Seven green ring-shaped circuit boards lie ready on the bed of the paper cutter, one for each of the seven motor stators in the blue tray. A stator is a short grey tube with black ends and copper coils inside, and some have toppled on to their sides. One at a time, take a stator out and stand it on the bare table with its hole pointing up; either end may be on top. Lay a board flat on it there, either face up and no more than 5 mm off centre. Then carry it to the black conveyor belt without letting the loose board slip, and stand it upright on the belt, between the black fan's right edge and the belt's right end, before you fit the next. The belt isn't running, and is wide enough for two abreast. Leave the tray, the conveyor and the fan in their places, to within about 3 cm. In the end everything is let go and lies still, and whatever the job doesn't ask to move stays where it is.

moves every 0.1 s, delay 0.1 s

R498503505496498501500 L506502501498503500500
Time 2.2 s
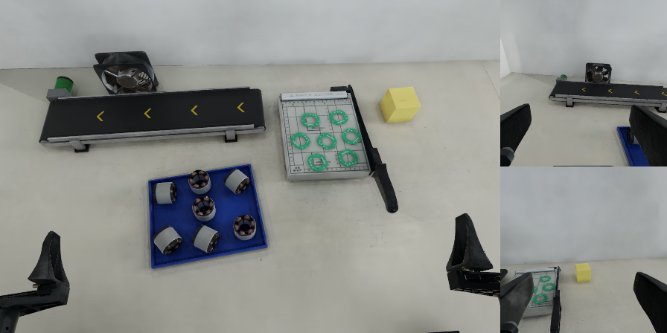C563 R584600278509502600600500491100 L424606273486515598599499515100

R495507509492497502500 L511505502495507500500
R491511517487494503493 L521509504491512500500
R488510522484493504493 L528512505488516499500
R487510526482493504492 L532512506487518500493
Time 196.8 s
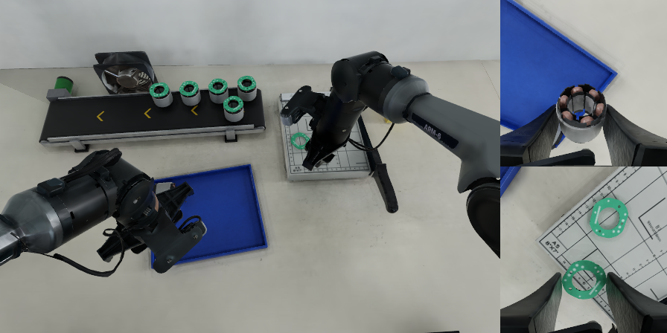C563 R539643326497600501560501580043 L462641285493600504428498431043

hold
L507501498502497497500
L514501496505495495500
L525503493508490490500
L534505490511487487500
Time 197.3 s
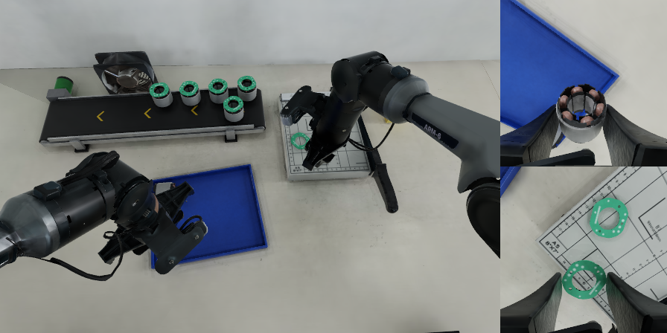C563 R539643326497600501560501580043 L464641285497600508431504428043

L539506489511485484500
L540505489510484482500
L539505490508484480500
L538504490507484479500
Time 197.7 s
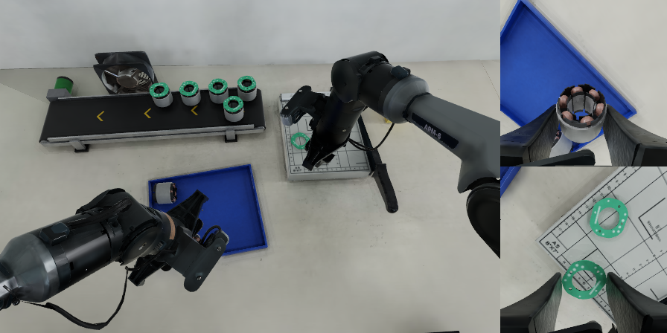C563 R539643326497600501560501580043 L475642282509598519444521420043

L538503490505484479500
L538503491503484478500
L538502491502484477500
L538502491501485477500
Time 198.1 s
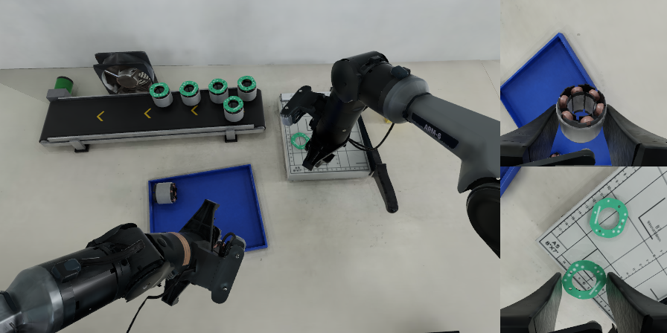C563 R539643326497600501560501580043 L486643279526593528464536414043

L538503490499485477500
L537504490497487477500
L536504490496488477500
L535504490495488477500
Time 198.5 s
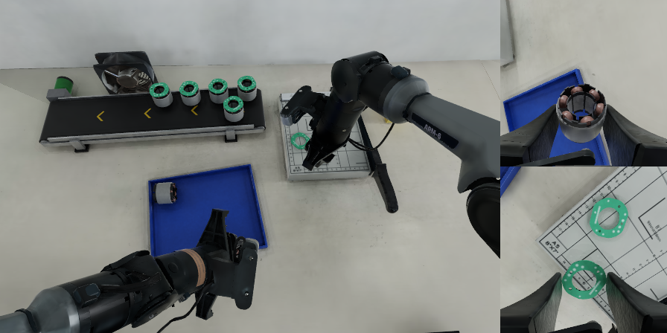C563 R539643326497600501560501580043 L499644276544583534491541409043

L535503489494488476500
L535502489494489476500
L535501489492489476500
L534501490491489476500
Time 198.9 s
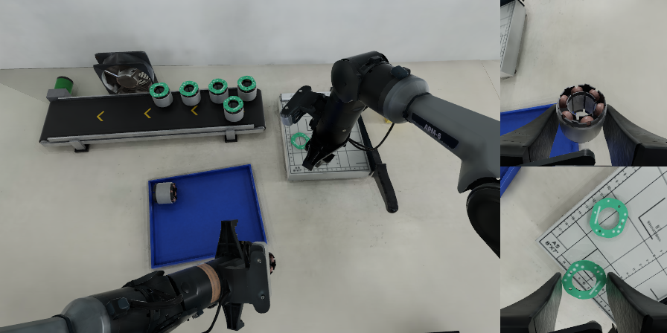C563 R539643326497600501560501580043 L510646273558573536512535407043

L534501489490490476500
L533501489490491476500
L533501489489491476500
L532502489488492476500
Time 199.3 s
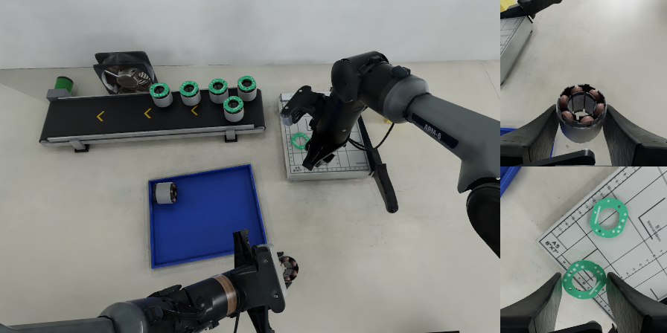C563 R539643326497600501560501580043 L519648271568564536528523407043

L531504490488493477500
L531505491489494477500
L524507493493496482500
L516509495496498487500
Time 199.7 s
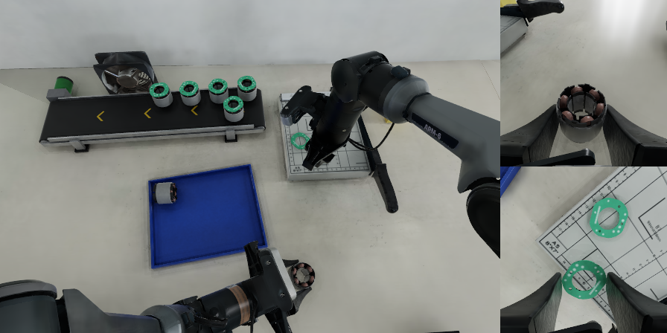C563 R539643326497600501560501580043 L528653268578552535539503408043

L509508497498499492500
L507507498499500494500
L506505498500500495500
L506504498500500495500
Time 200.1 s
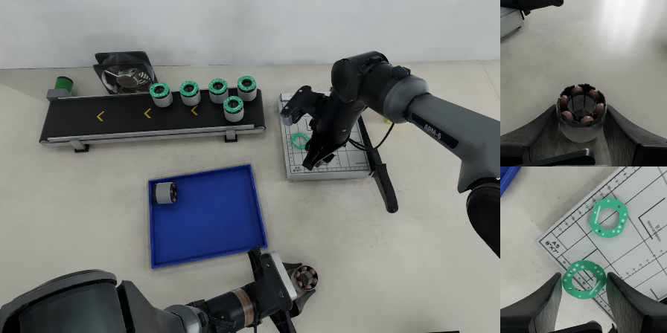C563 R539643326497600501560501580043 L529657268579550535541501409043

L505504497500501496500
L504506497500501497500
L503506497
L502505496
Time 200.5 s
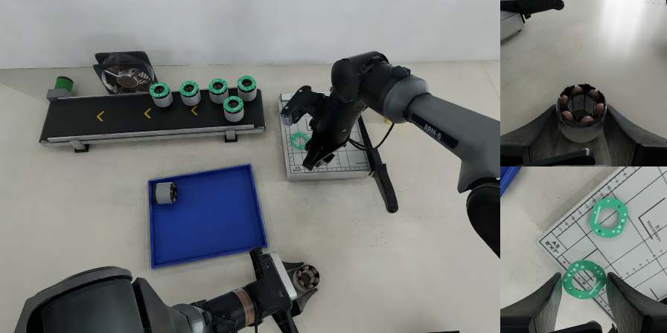C563 R539643326497600501560501580043 L530657268581547536541501409043

L501505496
L501505496
L501505496499501499515
L501505496499501499515
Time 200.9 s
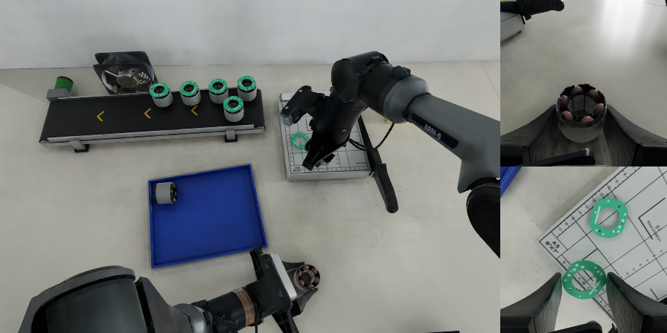C563 R539643326497600501560501580043 L530658268581547536541501409048

L501504496499500500509
L501500496
L501498498
hold
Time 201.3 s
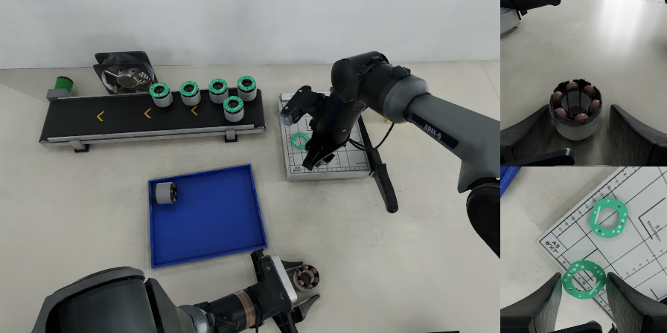C563 R539643326497600501560501580043 L531659267581547535540500408057

R499500493 L494494498498500503500
R498500485500501499490 L488489496497500507500
R497500471499503499490 L477486492495500512500
R495500462500504499504 L468487489494500515500
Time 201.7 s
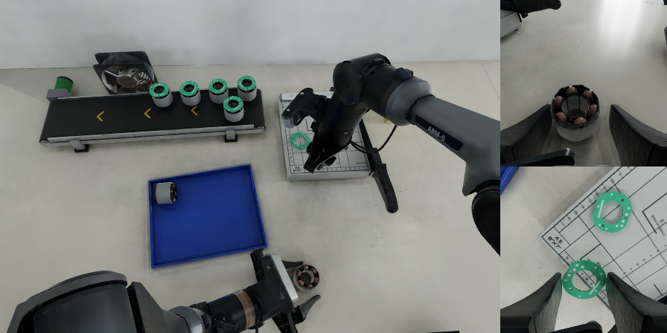C563 R540643322498600499562502578043 L529655266579551534540499408057

R493500461501503500500 L466489488494500516500
R493500461501503500490 L462492486494500516500
R494500460 L458493484494500516500
R494500458501502499504 L454494483494500516500
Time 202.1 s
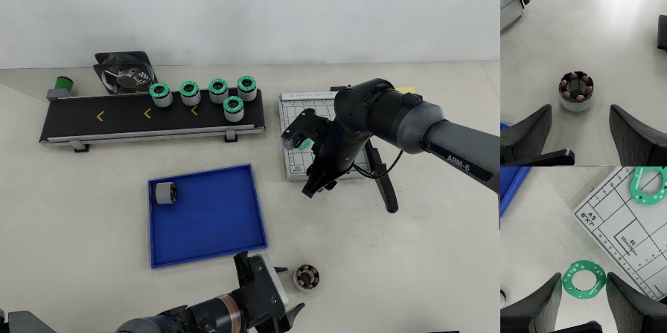C563 R538642311498600499565502576043 L520650262572563531540499408057

R496501469 L464497487496500512500
R496501469501501500490 L465498487496500512500
R495501465 L463496487495500512500
R495501458501501500504 L458495485494500514500
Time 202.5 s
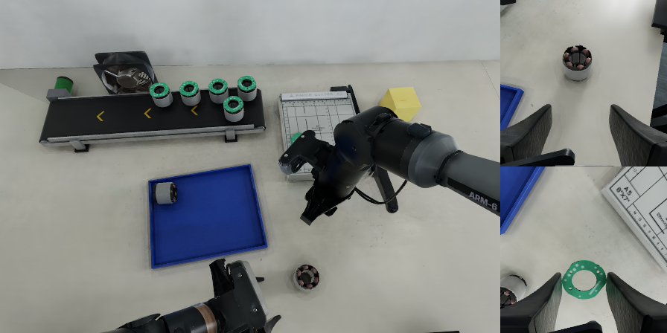C563 R537641298498600500566501575043 L508646257563573527540499409057

R496501469 L468499489496500511500
R497501469501499499490 L474501491497500509505
R496501465 L479501493498500508505
R496501459501498500504 L479500494498500507500
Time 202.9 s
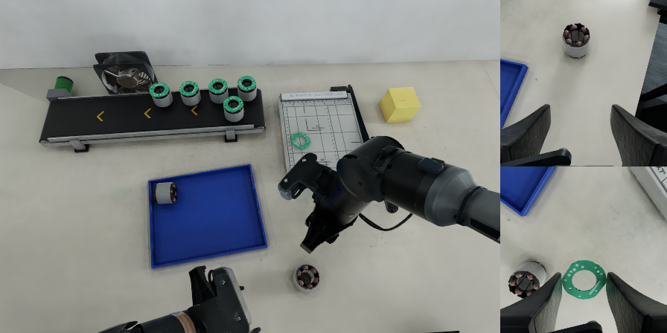C563 R536641286498600500566501575043 L501645253556579523540499408062

R497502469 L483501495499500506500
R498502473501497500490 L487502497499500504500
R497502474501497500490 L491503498499500503500
R498501474500497500504 L493503498
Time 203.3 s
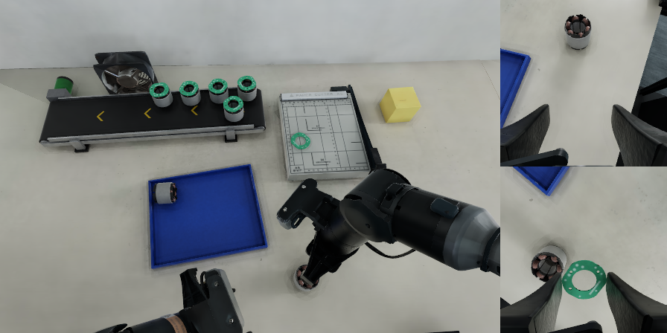C563 R535641276498600501565501576043 L498644252554581523541499409062

R499501477500497500500 L493503498
R499502481500497499490 L493503498
R499502484 L494503499
R500502487501498500504 L497502499
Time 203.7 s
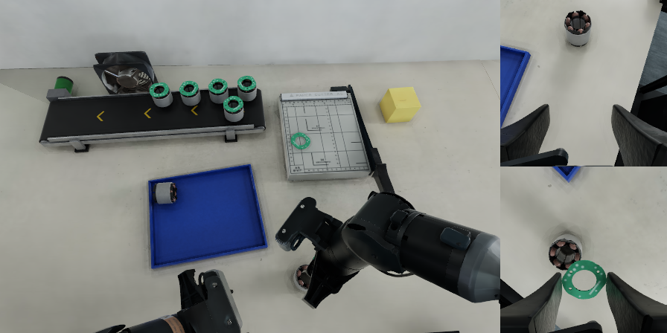C563 R535641270498600500563501578043 L497644252553582522540499409062

R501502488
R501502489500498500490
R501502489
R501502490500497499504
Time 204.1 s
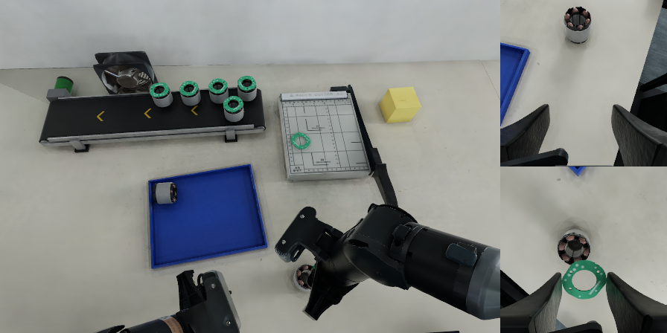C563 R535640267498600501562501579043 L497645252552582522540499408062

R501502492
R501503494500499499490
R502503496
R503502496500499499504
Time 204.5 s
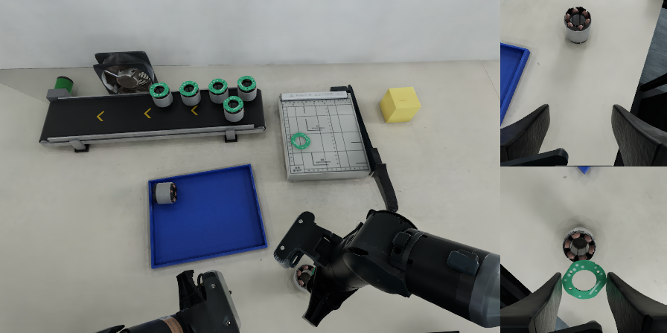C563 R534640266498600500561501579043 L497645252552582522540499408062

R503502497
R502502497501499499490
R502502498
R501501499500499500504
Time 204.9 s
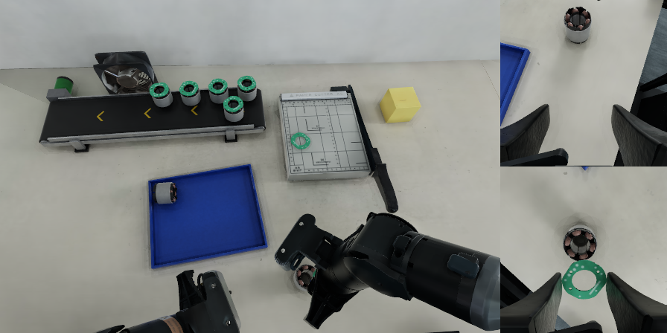C563 R535641265499600501561500580043 L497645252552582522540499408062

hold
R500500500500500501490
hold
R499500500500500500504
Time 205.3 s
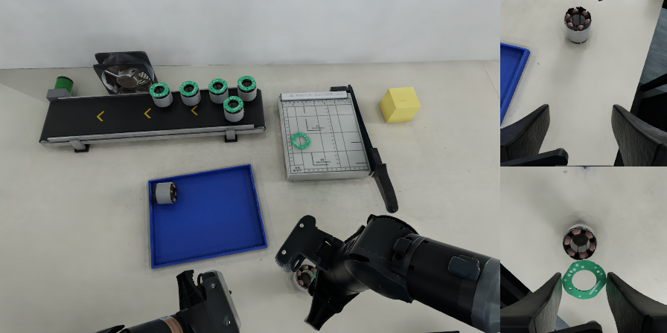C563 R535641265498600501561500580043 L497645252552582522540499409062

hold
R499500500500500500490
R495504503
R490509506500500500504
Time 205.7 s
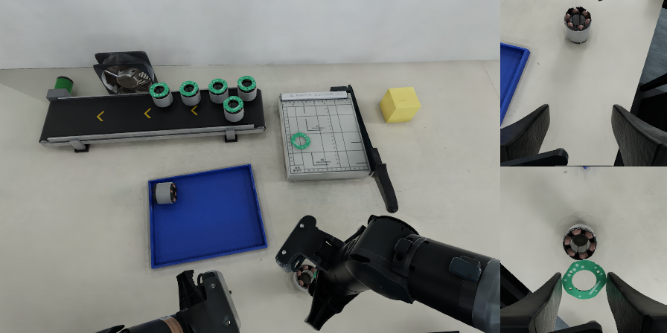C563 R535641265498600501561500580043 L497645252552582522540499409062

R485513509
R481515511500500500490
R484512509
R488509506500501501504
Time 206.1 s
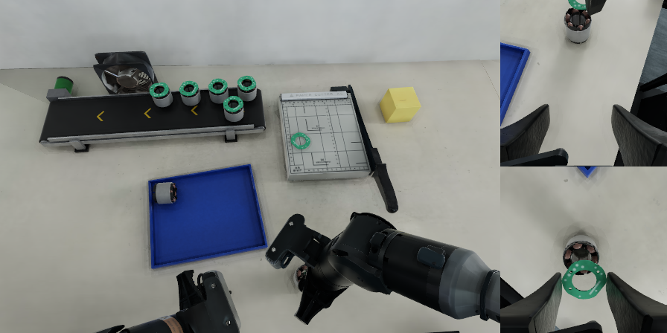C563 R531646267499600501560500580043 L497645252552582522540499409062

R493507503
R495506502500501501490
R496507501
R497507500500501500504
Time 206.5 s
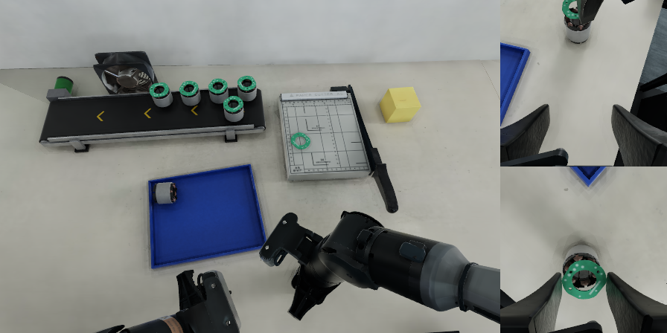C563 R530647268498600501560500580043 L497645252552582522540499409062

R499507499
R500507498499501499490
R501506498
R501504498499501499504
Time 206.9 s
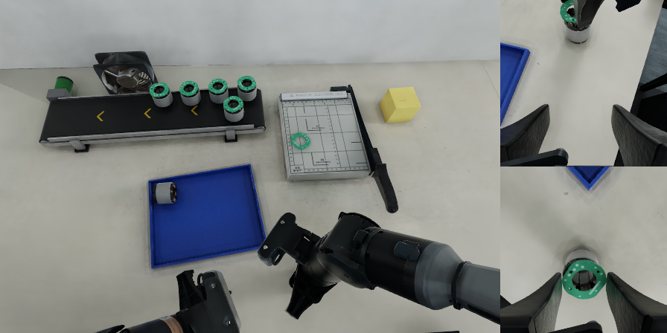C563 R529648268497600502560500580043 L497645252552582522540499409062

R501503498
R501503498499501499490
R500503499
R500502499500500500504
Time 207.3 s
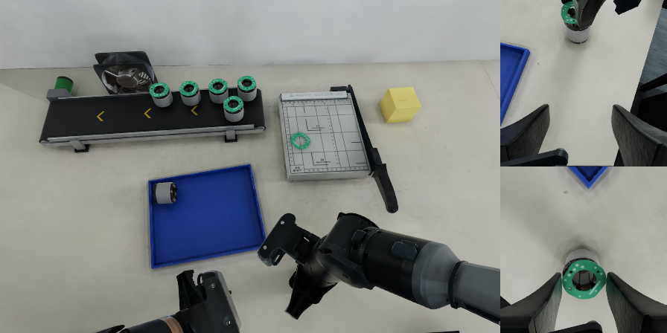C563 R529649268498600501560500580043 L497645252552582522540499409062

R500501499500500500514
R500500500500500500511
R500500500500500500505
hold
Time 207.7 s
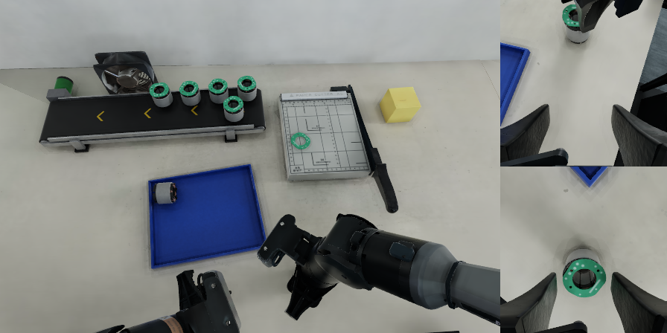C563 R529649268498600501560500580053 L497645252552582522540499409062

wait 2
R500491500
R500483501
R501479515500506500500
R501477529501512501500
R502481530501512501500
